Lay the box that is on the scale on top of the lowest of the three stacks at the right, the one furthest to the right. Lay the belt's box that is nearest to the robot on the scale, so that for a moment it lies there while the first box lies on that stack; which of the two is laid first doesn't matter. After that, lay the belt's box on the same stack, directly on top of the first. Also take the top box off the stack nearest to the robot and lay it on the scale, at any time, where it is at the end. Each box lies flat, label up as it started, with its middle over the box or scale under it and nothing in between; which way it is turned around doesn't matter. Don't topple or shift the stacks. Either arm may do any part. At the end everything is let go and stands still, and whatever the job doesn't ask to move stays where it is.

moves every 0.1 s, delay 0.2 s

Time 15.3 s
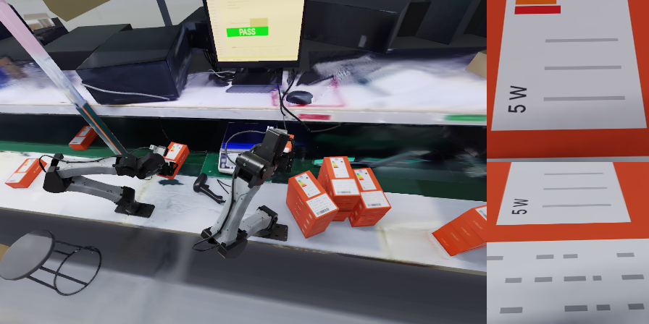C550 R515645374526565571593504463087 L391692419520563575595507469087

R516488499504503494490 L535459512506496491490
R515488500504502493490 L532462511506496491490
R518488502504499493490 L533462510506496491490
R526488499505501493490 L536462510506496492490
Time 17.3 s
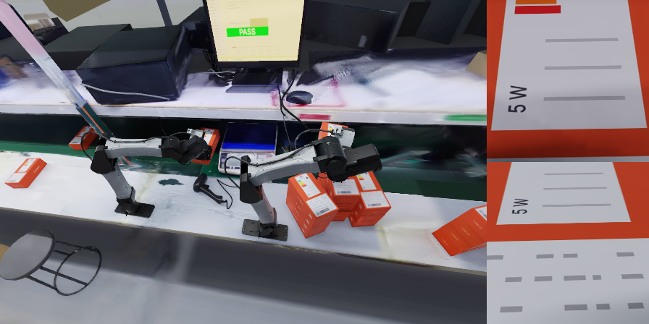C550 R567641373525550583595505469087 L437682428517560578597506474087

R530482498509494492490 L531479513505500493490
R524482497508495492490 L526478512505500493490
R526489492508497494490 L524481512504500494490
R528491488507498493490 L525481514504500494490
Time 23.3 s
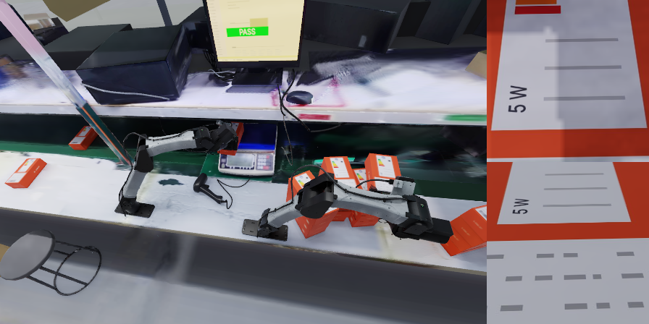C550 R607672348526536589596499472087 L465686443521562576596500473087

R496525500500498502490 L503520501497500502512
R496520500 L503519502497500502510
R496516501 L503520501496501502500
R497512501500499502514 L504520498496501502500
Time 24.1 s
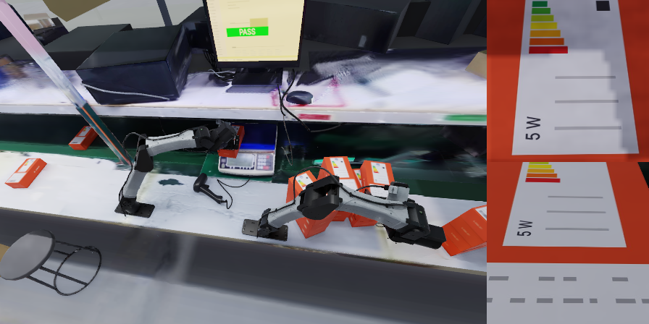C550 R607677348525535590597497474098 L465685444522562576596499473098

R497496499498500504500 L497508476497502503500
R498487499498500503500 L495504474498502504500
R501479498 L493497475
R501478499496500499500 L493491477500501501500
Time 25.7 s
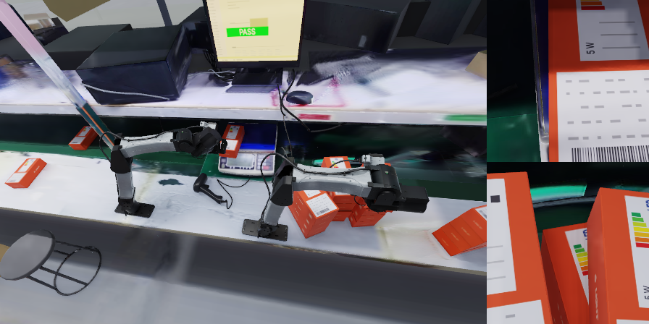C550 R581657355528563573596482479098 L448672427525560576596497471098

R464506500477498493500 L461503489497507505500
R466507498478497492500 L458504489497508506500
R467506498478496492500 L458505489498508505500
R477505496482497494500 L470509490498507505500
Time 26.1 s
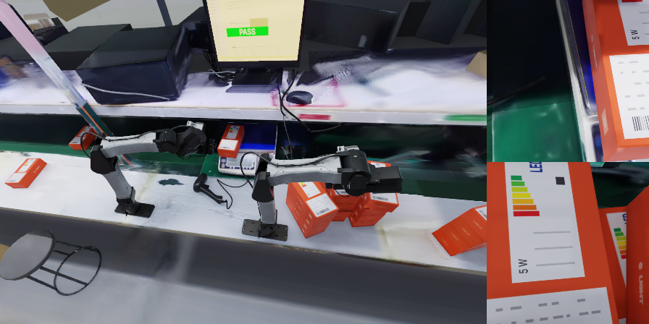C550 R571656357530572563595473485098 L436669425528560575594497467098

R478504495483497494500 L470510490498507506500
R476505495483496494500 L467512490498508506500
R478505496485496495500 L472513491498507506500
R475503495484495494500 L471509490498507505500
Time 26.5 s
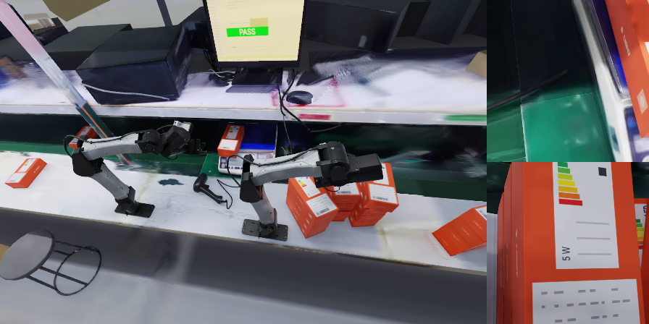C550 R563656358533578554593464495098 L425667423531559574593497463098

R471505494483494495500 L468511489499508506500
R476506493485495496500 L473514491498507506500
R475508490485494495500 L470512491499508505500
R474512489485492496500 L469515490499508506500
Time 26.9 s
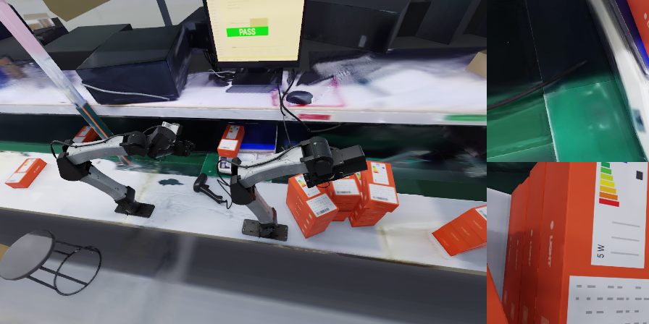C550 R554655358535581546590457507098 L413664422536558574591496459098

R477512490486493498500 L474517490499508507500
R480512490487493498500 L477515491499507506500
R482514490487493499500 L480519492499507507500
R482516490488493499500 L480520492499507507500
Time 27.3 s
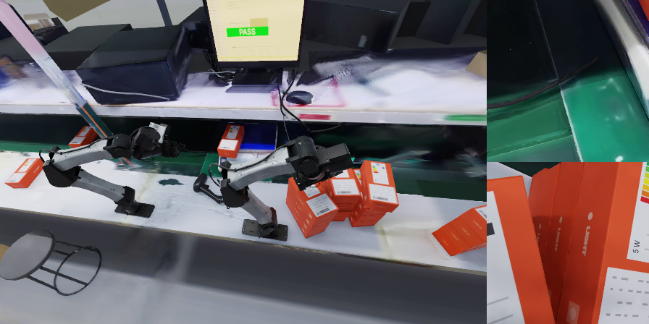C550 R548656357535584542588456516098 L405662420539555574590495456098

R485513490489494499500 L485519492499507507500
R488512491490495500500 L489519493498506507500
R491511492491496501500 L491520494498506508500
R492512493492497502500 L492521494498505508500
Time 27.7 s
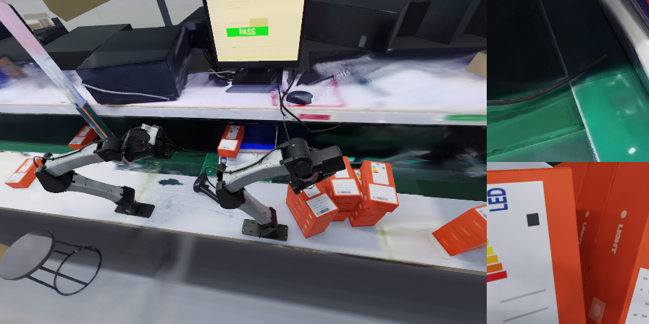C550 R544659355533586539586456525098 L398662419542553574588495453098

R492511493493498502500 L492520494498505508500
R492510493493498502500 L493520494497505507500
R492510493493498502500 L493520495497505507500
R492509493493498502500 L494521495497505507500
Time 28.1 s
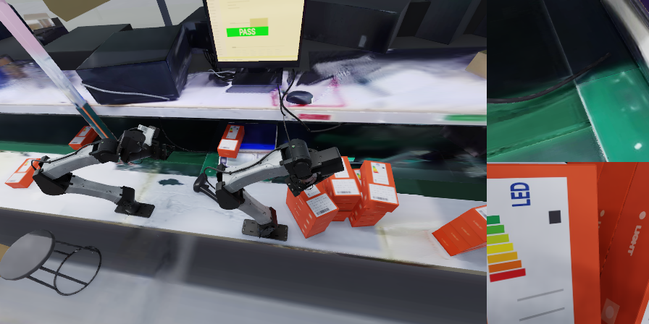C550 R543661355530588537586458529098 L395662419543553574588496452098

R494508494493499501500 L498521495497505508500
R495506494494499500500 L500521495497505508500
R496506494495500500500 L502522495497504508500
R497505494495500500500 L502521496497504508500
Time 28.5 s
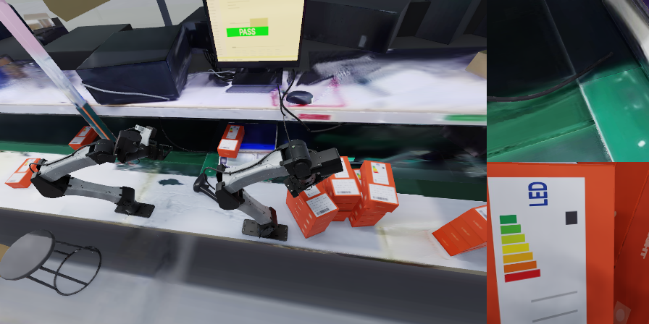C550 R541662355528589536586460531098 L393662418543552573587496451098

R497505494495501501500 L501521496497504507500
R498504495496501500500 L502521496497504507500
R498503496 L502516496497503506500
R499501498 L502509498498502504500
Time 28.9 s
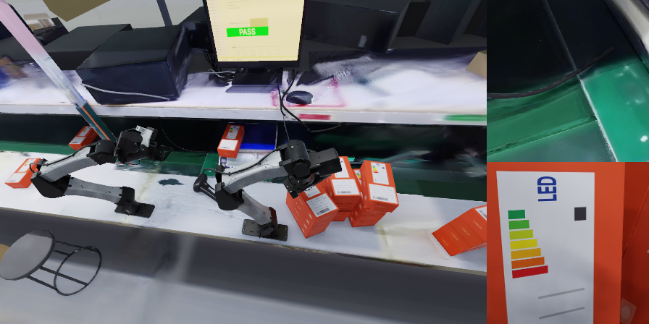C550 R541663354528590533586461532098 L393665418543555572587498450098

L501504499
L501502499
hold
hold
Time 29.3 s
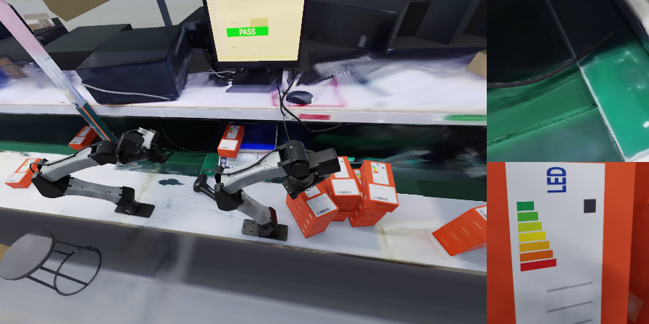C550 R541663353529590532586461533098 L393666417543556571586499448098

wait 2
R501502500497501501500
R502505499494502503500
R503505498494503502500
R505506495493505502500
R506507495491506503500
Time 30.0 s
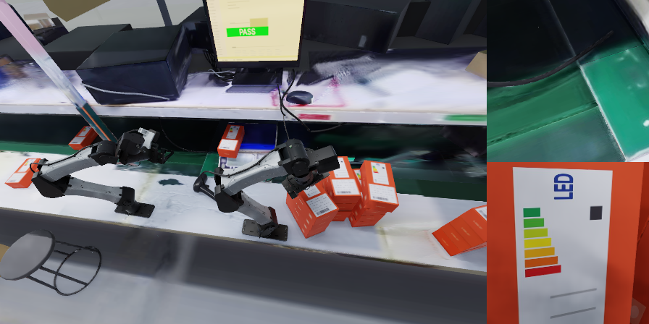C550 R540664354527592528586464535098 L393666417543557570586499448098

R507507495493506503500
R507507495494505503500
R506508496496504504500
R505509498496502505500
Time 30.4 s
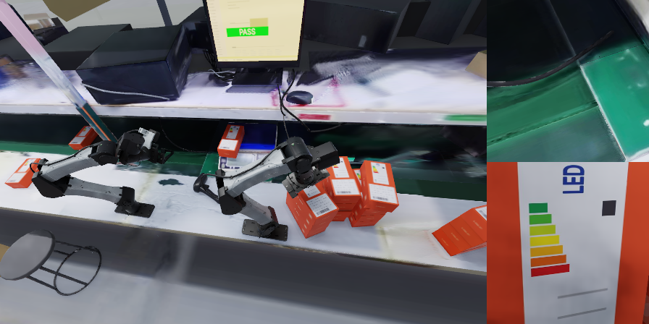C550 R541666353525595522588469535098 L393666417543557570586500448098

R504508499497502504500
R503508499498502504500
R503509499498502505500
R503509499498501505500
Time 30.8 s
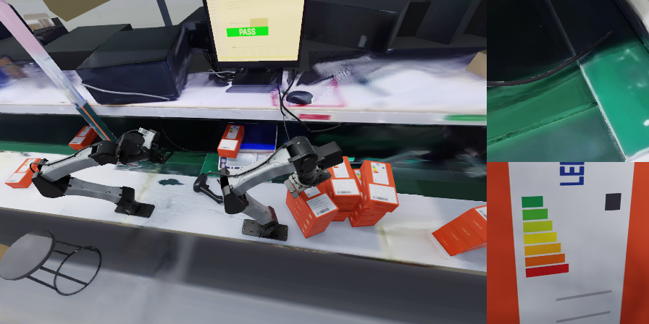C550 R542668353520596519590475535098 L393666417543557570586500448098

R504508500498501504500
R505506500498501503500
R506504501
R507503501
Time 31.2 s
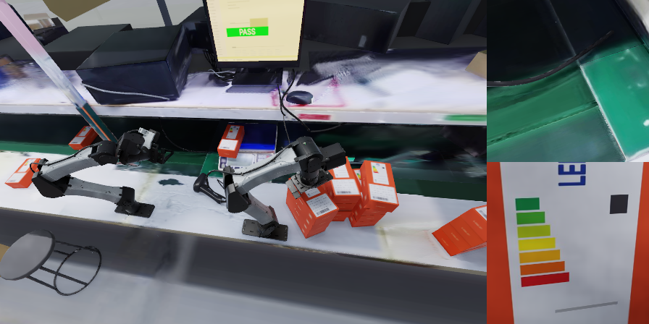C550 R542670353516597517591479535098 L393666417543557570586499448098

R506502501
R505501500
R505500500
R505500500
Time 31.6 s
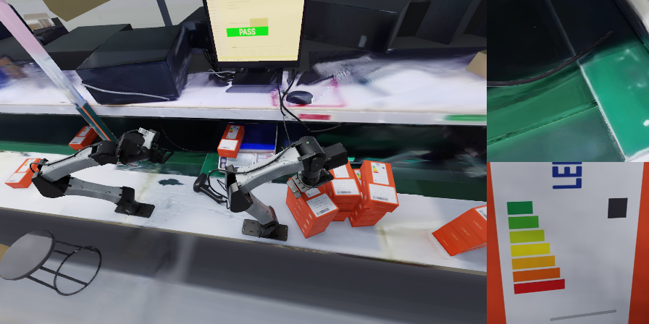C550 R543671353514598516592481535098 L393666417543557570586499449098

R505500500
R505500500
R503500500
R502500500
hold
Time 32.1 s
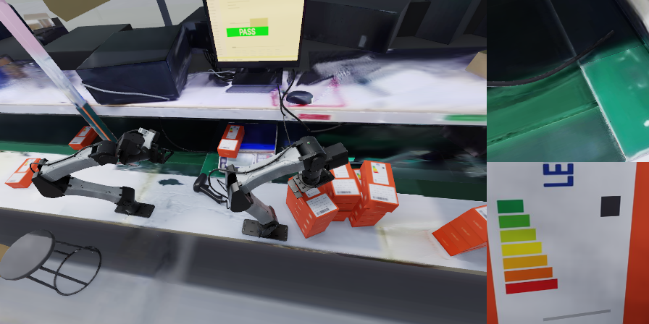C550 R544671353514598516592481535098 L393666417543556571586499449098

hold
R501502502499500502500
R501505503499500503500
R501505503499500503500
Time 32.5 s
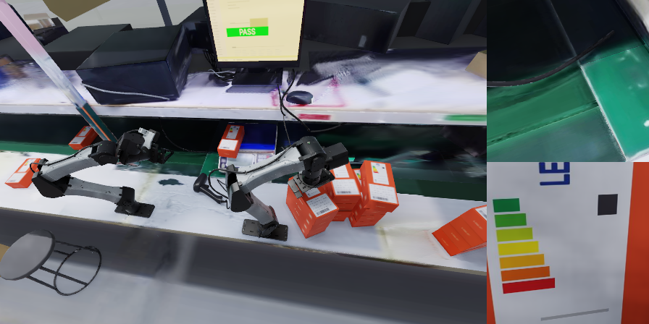C550 R544671353514598516592481535098 L393666417543556571586499449098

R500506502499500503500
R500508502499500504500
R500508502500500503500
R499509501499500504500
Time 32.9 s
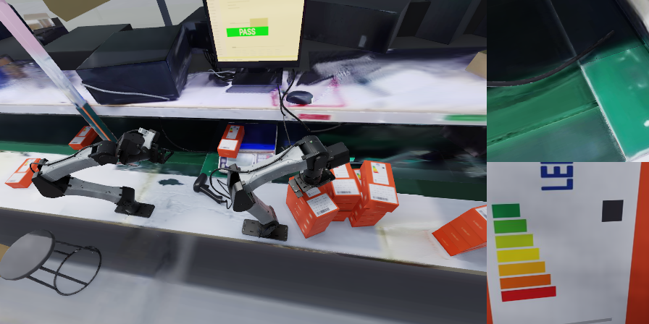C550 R544673354512598514592484535098 L393666417543556571586499449098

R498510501499500504500
R498509501499500505500
R498510500499500505500
R498510500499500506500
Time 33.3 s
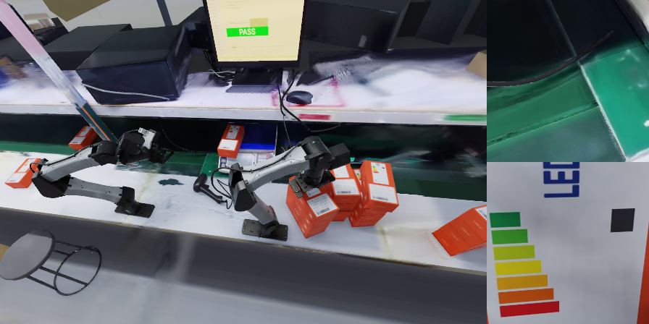C550 R544675354508599513593488535098 L393666417543556571586499449098

R497510500499500505500
R497509500499500505500
R497508499498500505500
R497507500499500504500
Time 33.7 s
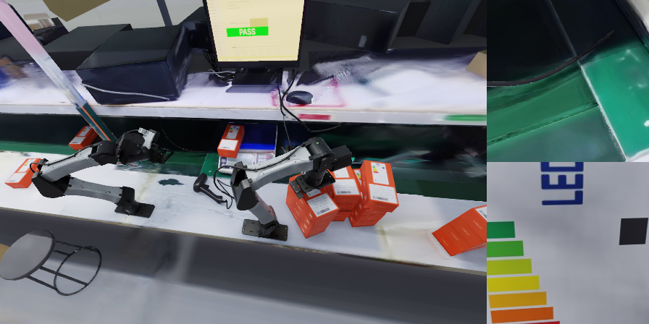C550 R544677354504599512593492535098 L393666417543556571586499449098

R497505500
R497503499
R497503500
R497503500
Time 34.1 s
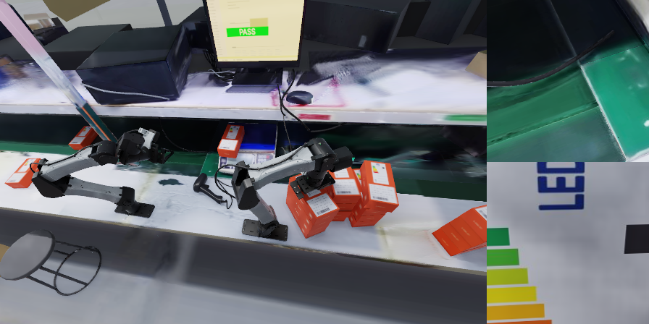C550 R544678354502599511594494535098 L393666417543556571586499449098

R497503500
R498502500
hold
hold
hold
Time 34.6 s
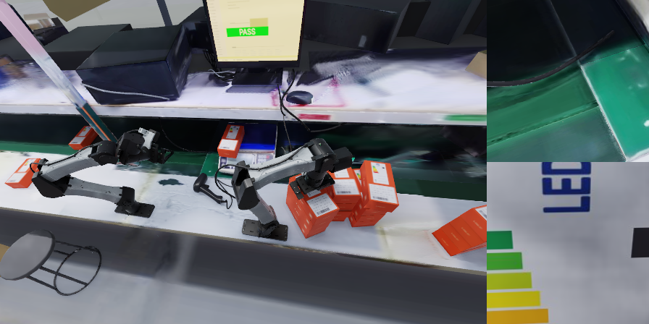C550 R544679354501599511594495535098 L393666417543556571586499449098

hold
R499500500500499500460
R500499500500500500460
R500499500500500500460
R500499500500500500460
R500495501500501499460
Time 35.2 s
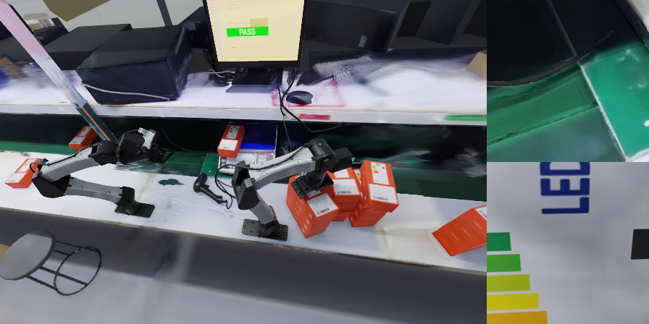C550 R544679354501599511594495535088 L393666417543556571586499449098

R500491502501502498490
R500489503501505497490
R500488504501508497490
R501487506502512497490
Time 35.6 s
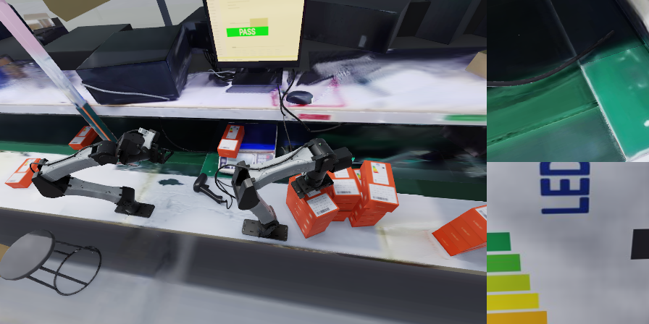C550 R544679354501599511594495533088 L393666417543556571586499449098

R502486506502515497490
R502486507501518497490
R503486508501519496490
R504487508501521496490
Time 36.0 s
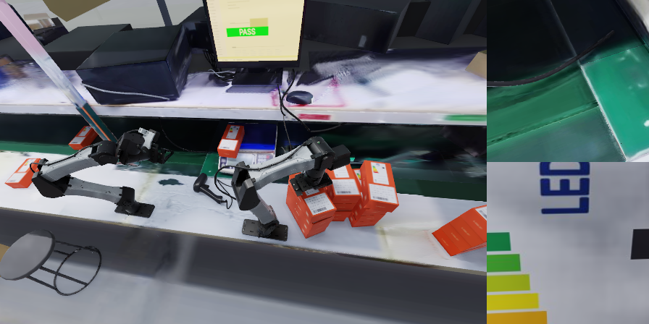C550 R543678356501599511597497524088 L393666417543556571586499449098

R505487507501523496490
R506487508501524497490
R507487508501524497490
R507488508501524497490
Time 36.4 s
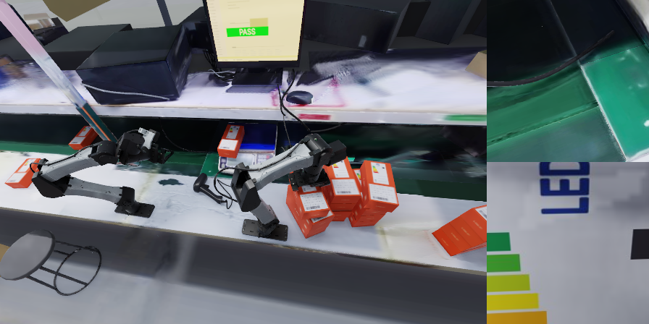C550 R542678359501600510600499505088 L393666417543556571586499449098

R506488508501524496490
R506488508502523496490
R506489507502522497490
R507490507502520497490
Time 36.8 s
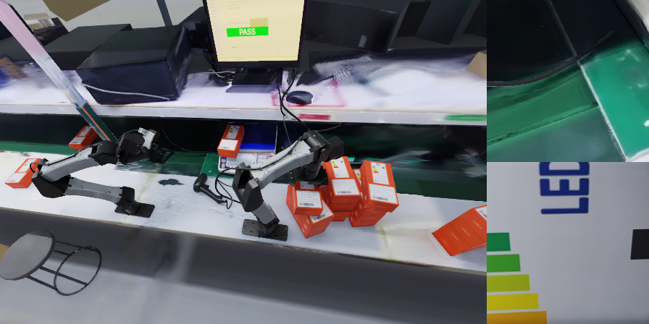C550 R541678362500600508599501485088 L393666417543556571586499449098

R508491507502518496490
R508493506502515496490
R507495505502513496490
R507499504501510496490
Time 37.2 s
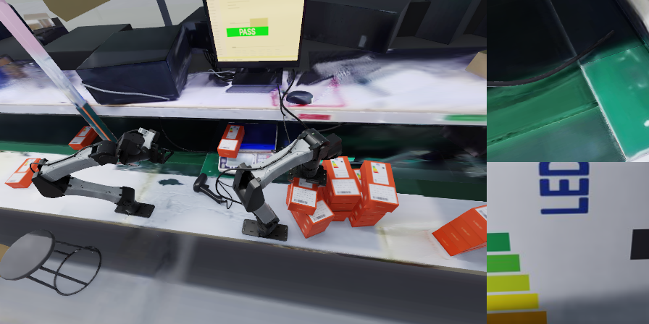C550 R541678364501600508594502467088 L393666417543557571586499449098

R506503503501507497490
R504503500500505498490
R503503499500503498490
R503502499500503498514
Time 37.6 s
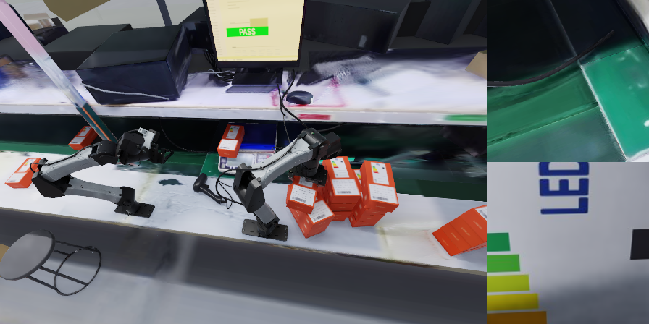C550 R542678365503600509593500462088 L393666417543557571586499449098

R502501499500502498512
R502500499500502499510
R503498499
R503498498502502498500
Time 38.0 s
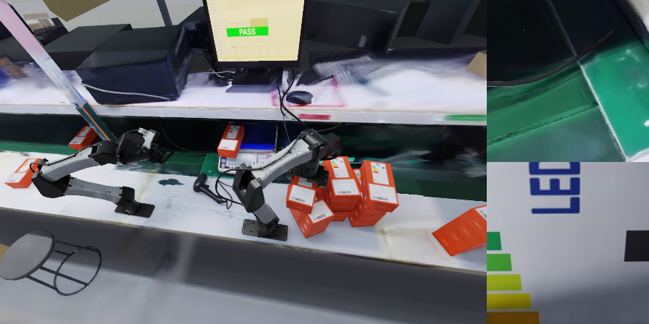C550 R542679365503600509592500461098 L393666417543557571586499449098

R503498497503502497500
R501498497506501496500
R500497496508501496500
R499495495510500495500
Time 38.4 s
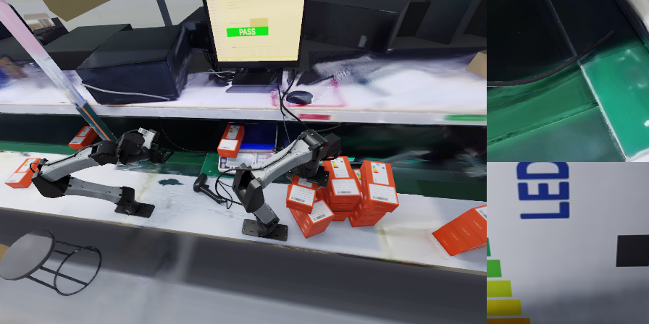C550 R542679365505599512592500460098 L393666417543557571586499449098

R499496495511499494500
R498496495513498493500
R498495495515497493500
R497495496516497493500
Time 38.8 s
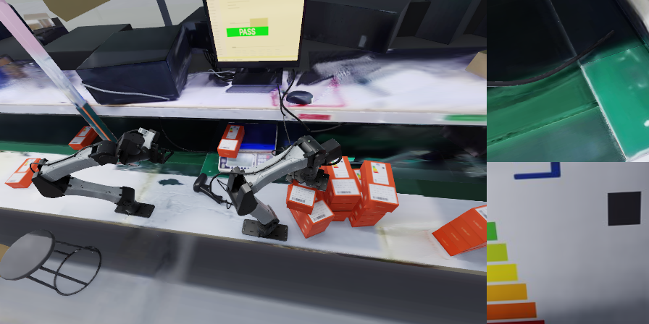C550 R542679363510597521591500458098 L393666417543557571586499449098

R497495498516496493500
R497495499516495492500
R497494500517495492500
R497493500518494491500
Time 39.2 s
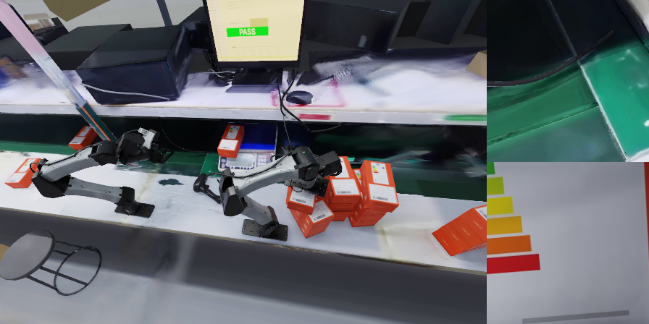C550 R541679360516592535590501456098 L393666417543557571586499449098

R498492501518494490500
R498492502518493490500
R497491502517493490500
R497491503517493490500
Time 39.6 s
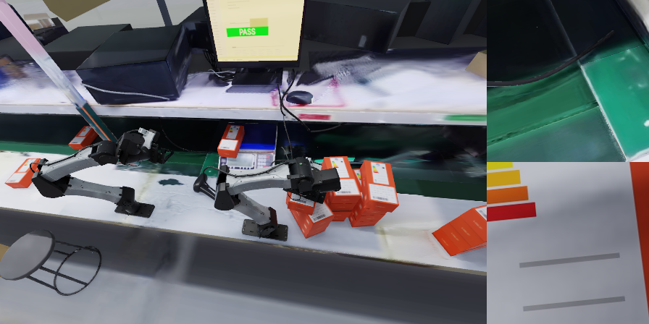C550 R541679358522584549589502455098 L393666417543557571586499449098

R497491503516494489500
R498490504515494489500
R499490504513494489500
R499491504511495490500
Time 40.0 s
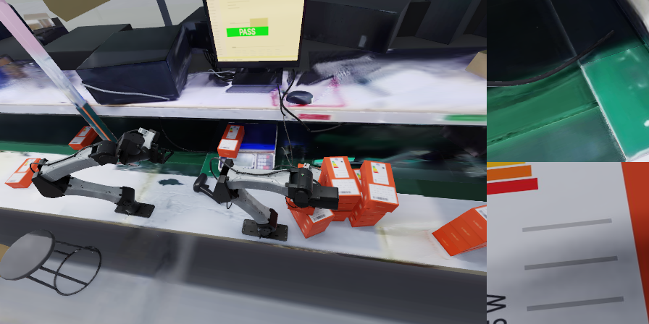C550 R540678357527574562590503457098 L393666417543557571586499449098

R500492503510496491500
R500493503507497493500
R501494503505498495500
R501495503504498496500
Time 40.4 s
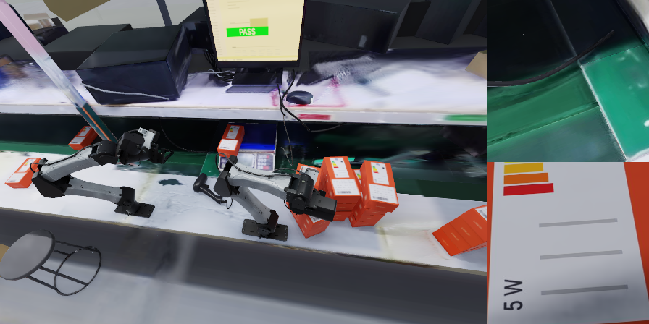C550 R539678357530568567591500459098 L393666417543557571586499449098

R500495503504499498500
R500496503503500498500
R501496502503500498500
R500497502
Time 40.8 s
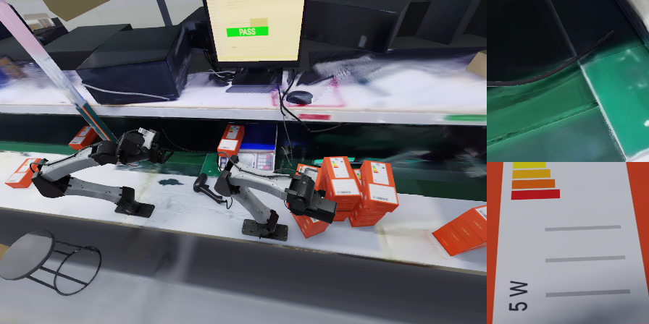C550 R539677357530566568592499461098 L393666417543557571586499449098

R500497501
hold
hold
hold
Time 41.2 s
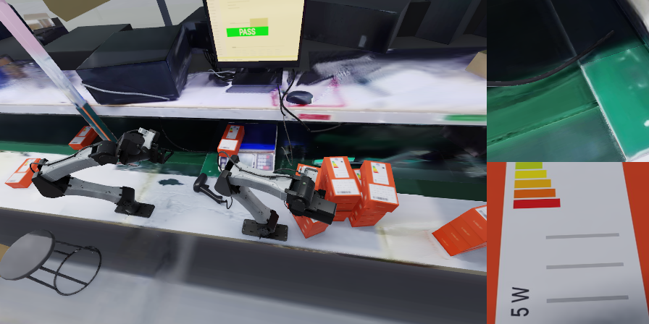C550 R539676357531565570592498461098 L393666417543557571586499449098

hold
R500500500500500500460
R500499500500500500460
R500499500500500500460
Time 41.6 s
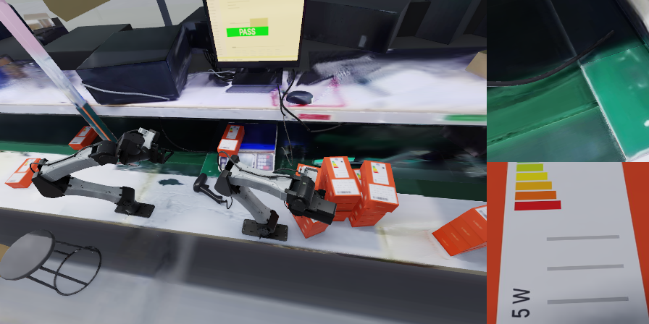C550 R539676357531565570592498461088 L393666417543557571586499449098

R500499500500500500460
R498494505500501500460
R495489510500501500460
R489485515500503501490
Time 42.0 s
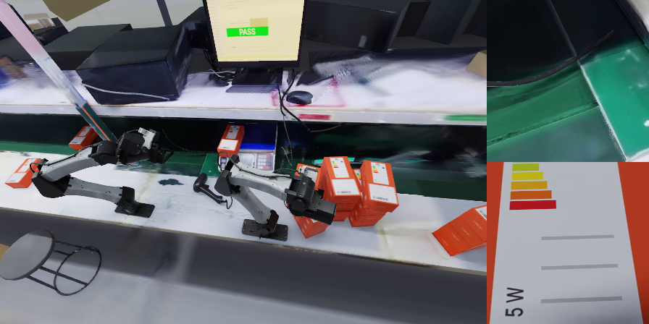C550 R539676357531565570592499461087 L393666417543557571586499449098

R486481518500504500490
R482477520501504500490
R480475521501504499490
R478474521501503499490
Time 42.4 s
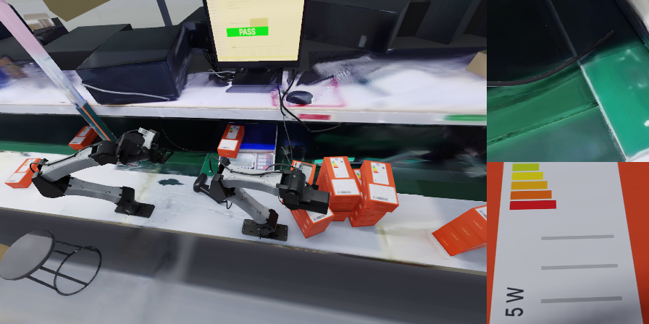C550 R533674363529566569592499461087 L393666417543557571586499449098

R476473520502503500490
R476473518503502501490
R477473516503501502490
R479474513503500502490
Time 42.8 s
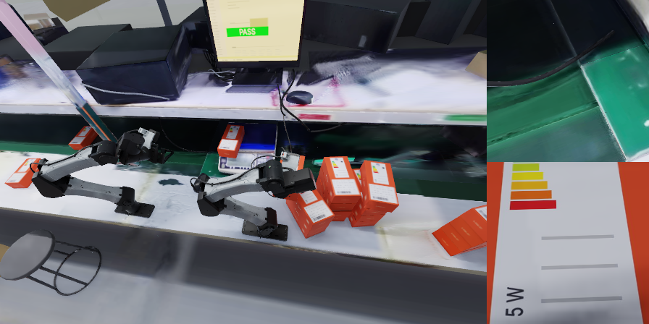C550 R524669371526566570595497467087 L393666417543557571586499449098

R481474511504501501490
R483474509504500499490
R484474508505500499490
R487474507506500498490
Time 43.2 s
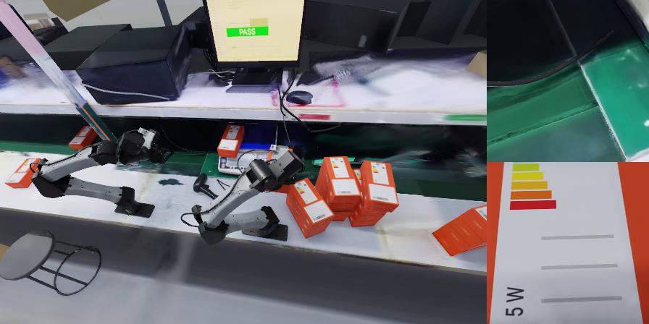C550 R513665376514567573598501481087 L393666417543557571586499449098

R488474507507500498490
R487473507508498498490
R487473509509497497490
R484475511510495497490
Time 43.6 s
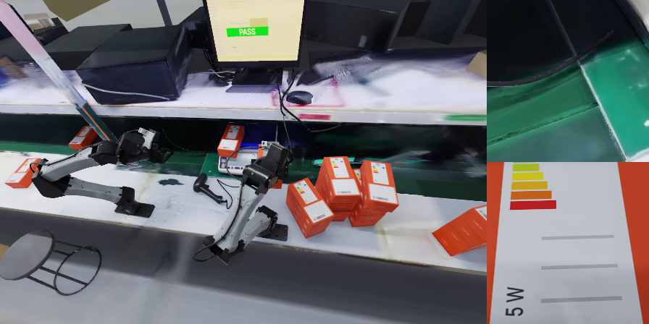C550 R506663379505567574600502491087 L393666417543557571586499449098

R482478512511494498490
R482490514511495499490
R483503517510495500490
R491508513506499500490
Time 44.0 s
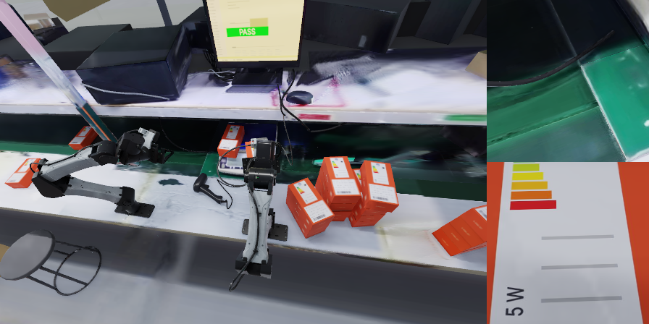C550 R496660383492562578599501510087 L393666417543557571586499449098

R501513518505504500490
R507513526506507500490
R507509521505506499490
R512508524503509499490
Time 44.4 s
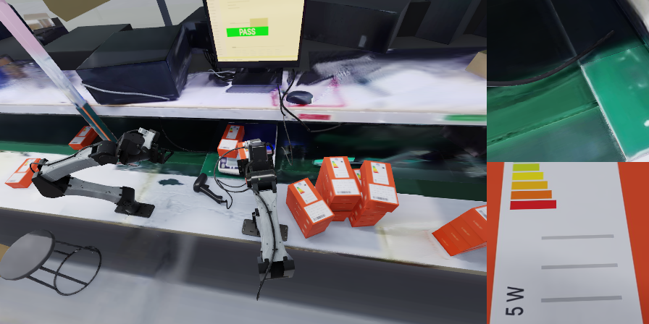C550 R492667389486560579599501516087 L393666417543557571586499449098

R518504532504512499490
R523506538503515499490
R520510539502515499490
R515509541504513499490
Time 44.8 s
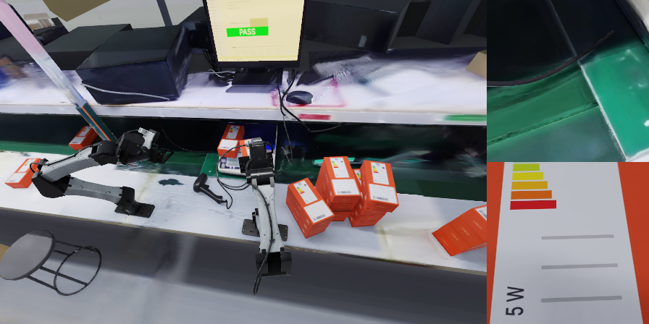C550 R495673397491560579600501510087 L393666417543557571586499449098

R513508542506513499490
R511502527505511499490
R508502526505510499490
R505501533507509499490
